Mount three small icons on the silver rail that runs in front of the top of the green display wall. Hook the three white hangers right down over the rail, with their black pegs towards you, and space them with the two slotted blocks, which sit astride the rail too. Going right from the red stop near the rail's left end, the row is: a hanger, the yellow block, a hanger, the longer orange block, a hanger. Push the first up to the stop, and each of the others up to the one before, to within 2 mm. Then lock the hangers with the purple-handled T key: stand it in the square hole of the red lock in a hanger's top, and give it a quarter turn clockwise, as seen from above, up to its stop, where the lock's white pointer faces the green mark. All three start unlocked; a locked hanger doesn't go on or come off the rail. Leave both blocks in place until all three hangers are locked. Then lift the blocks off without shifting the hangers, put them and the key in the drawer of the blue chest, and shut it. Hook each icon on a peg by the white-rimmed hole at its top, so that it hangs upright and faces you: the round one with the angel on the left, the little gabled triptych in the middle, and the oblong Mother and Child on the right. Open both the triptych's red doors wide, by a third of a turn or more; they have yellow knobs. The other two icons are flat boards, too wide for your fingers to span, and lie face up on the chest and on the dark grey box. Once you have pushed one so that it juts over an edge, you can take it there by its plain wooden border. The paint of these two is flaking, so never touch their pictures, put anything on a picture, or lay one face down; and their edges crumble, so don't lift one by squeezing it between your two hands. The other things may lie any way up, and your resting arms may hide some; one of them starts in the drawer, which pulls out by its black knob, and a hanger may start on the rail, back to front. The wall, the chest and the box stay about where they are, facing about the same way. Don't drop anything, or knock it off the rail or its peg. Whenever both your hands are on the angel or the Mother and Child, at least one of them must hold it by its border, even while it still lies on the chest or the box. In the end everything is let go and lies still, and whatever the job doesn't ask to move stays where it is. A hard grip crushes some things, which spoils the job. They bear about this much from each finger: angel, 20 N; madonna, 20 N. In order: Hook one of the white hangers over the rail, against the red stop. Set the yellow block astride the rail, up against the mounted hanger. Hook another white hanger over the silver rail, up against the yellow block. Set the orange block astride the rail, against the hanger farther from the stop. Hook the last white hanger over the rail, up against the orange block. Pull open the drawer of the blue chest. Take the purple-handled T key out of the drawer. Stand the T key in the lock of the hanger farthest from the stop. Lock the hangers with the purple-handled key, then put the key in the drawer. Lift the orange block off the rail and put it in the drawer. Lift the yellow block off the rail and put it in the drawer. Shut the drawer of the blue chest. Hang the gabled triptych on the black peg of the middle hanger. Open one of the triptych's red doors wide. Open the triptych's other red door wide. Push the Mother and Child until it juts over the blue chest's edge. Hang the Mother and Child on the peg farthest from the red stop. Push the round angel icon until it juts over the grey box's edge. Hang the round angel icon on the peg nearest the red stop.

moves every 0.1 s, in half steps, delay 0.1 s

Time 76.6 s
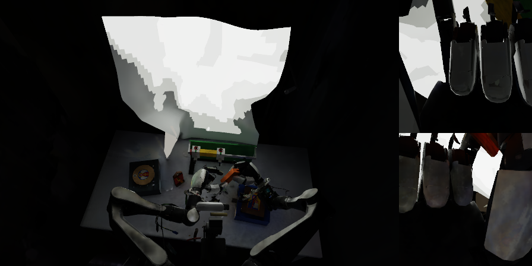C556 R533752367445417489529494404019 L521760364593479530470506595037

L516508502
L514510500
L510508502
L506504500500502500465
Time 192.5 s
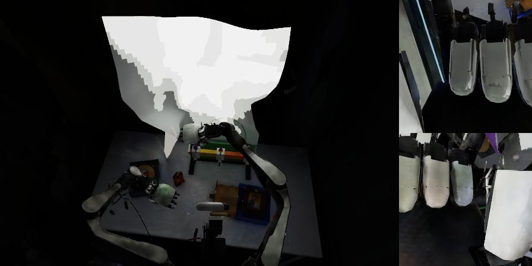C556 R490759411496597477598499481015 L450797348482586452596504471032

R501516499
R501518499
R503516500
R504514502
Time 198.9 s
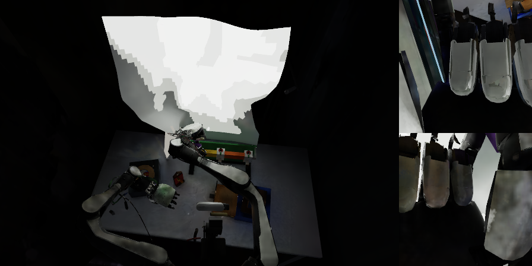C556 R491763410482598506471501404015 L450797348482586452596504471032

R501476504
R501470504
R501468504
R501474504
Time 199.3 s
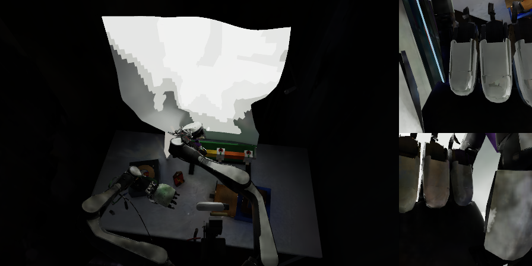C556 R491761410482598506472501404015 L450797348482586452596504471032

R500482503
R506492497500500494490
R513496496499502493490
R514498495499502493490
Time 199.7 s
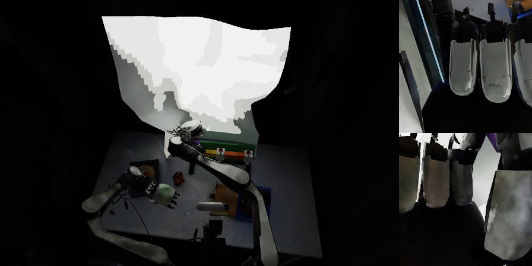C556 R489758411480598508474503404015 L450797348482586452596504471032

R514498495499502493490
R509498497
R506498500
R506498500
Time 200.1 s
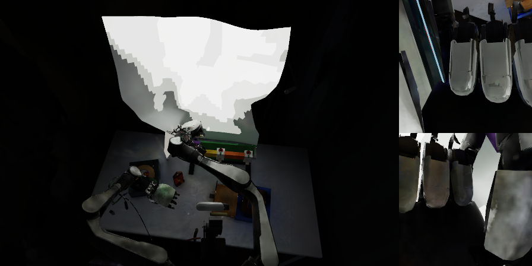C556 R490758410482598508473503404015 L450797348482586452596504471032

R503500500
hold
hold
R509482489493500501490
R516462476486500502490
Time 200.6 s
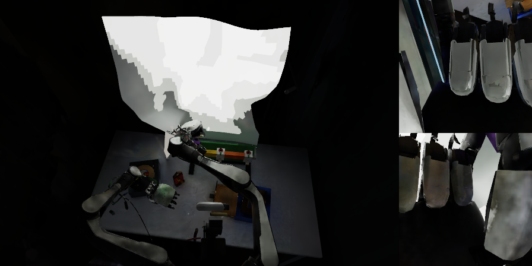C556 R490757410482598508473503404015 L450797348482586452596504471032

R528472460483500505490
R538490450483500505490
R542510443482498504490
R544522442483498502490
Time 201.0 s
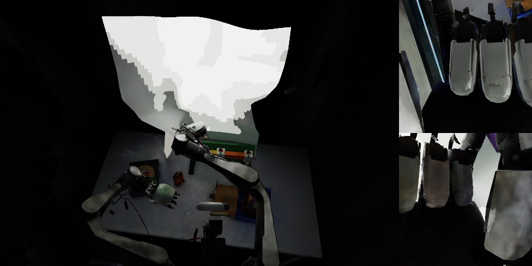C556 R495754401480598495474489404015 L450797348482586452596504471032

R541526444486498502490
R541530442486498502490
R528522460490498501490
R528526460490498501490
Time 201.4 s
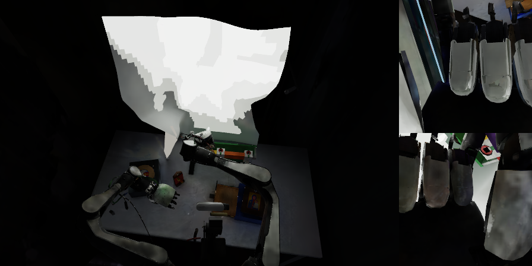C556 R502759391478596484475479405015 L450797348482586452596504471032

R531532454491498503490
R537538443489498503490
R529528461490500501490
R528528462490500501490
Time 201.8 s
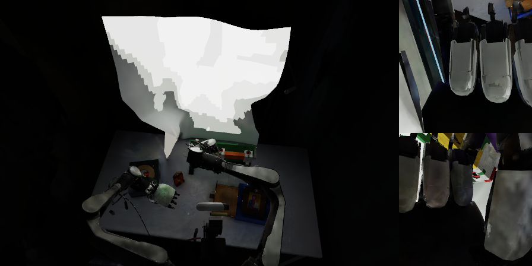C556 R507765382476595478476472407015 L450797348482586452596504471032

R531536457490498501490
R535544444487496501490
R526532461490498501490
R525530465491500503490
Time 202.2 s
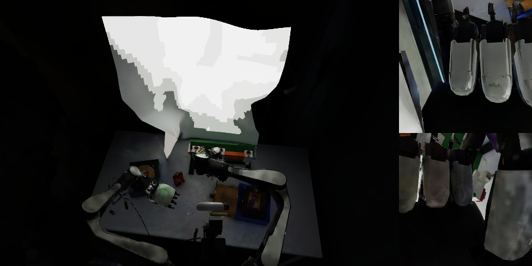C556 R512772374476593471477465409015 L450797348482586452596504471032

R528538460491500503490
R535548447489498503490
R526534461490498501490
R525532465490498501490
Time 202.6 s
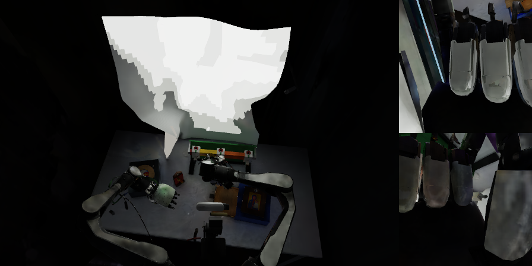C556 R517779366474590465478459411015 L450797348482586452596504471032

R526540461491498503490
R532550450487498504490
R528536462490500501490
R525536468490500501490
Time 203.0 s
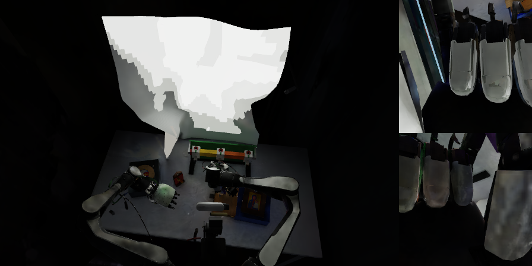C556 R521785360474588460480454413015 L450797348482586452596504471032

R523540467489498503490
R524544464486498502490
R523536469489500503490
R516530479491500503490
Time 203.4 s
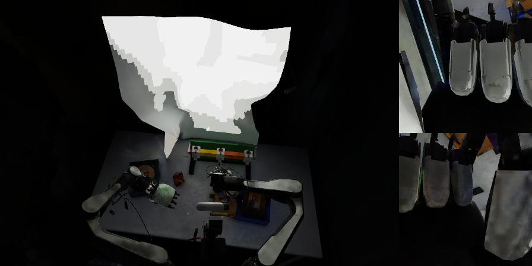C556 R527793353473584452481447417015 L450797348482586452596504471032

R513526482491500503490
R509522486493500501490
R509518489493500501490
R506514492
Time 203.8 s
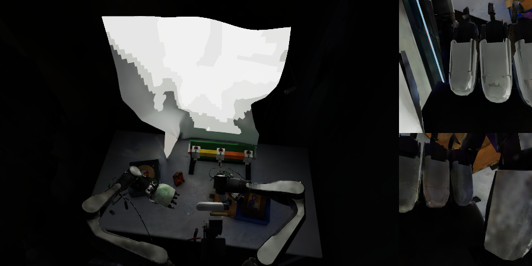C556 R529798350472581448482443420015 L450797348482586452596504471032

R507514493496500501490
R507512493
R507512493496500501490
R504510493
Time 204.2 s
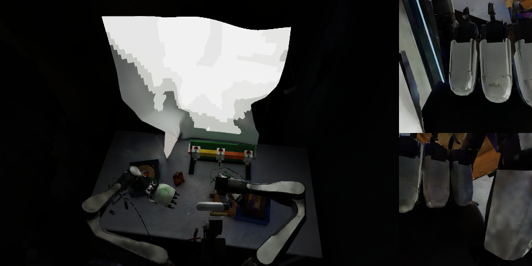C556 R530800348472579446483441421015 L450797348482586452596504471032

R503506497
hold
hold
hold
